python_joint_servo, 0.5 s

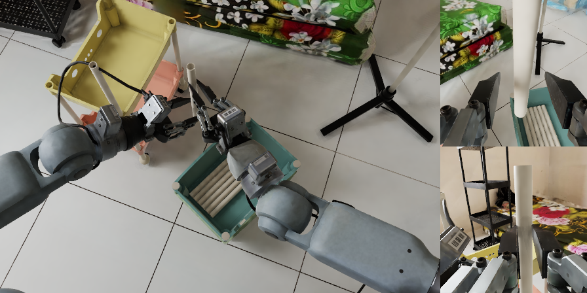R joints 20 57 -73 113 75 13 27, 503 184 593, 58 82 0, 82 -58 0, 15. L joints 73 -19 -26 -122 -65 23 3, 505 190 472, 74 -52 -42, -58 -82 0, 45. Camera 161 -5 1334, 31 12 -94, 37 -93 0
right.servo_j([0.346, 0.994, -1.282, 1.978, 1.317, 0.231, 0.477])
right.gripper.move(0.015)
left.servo_j([1.266, -0.325, -0.458, -2.137, -1.135, 0.399, 0.052])
left.gripper.move(0.045)

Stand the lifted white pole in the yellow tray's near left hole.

right.gripper.move(0.000)
left.servo_j([1.260, -0.312, -0.447, -2.136, -1.142, 0.391, 0.048])
left.gripper.move(0.000)
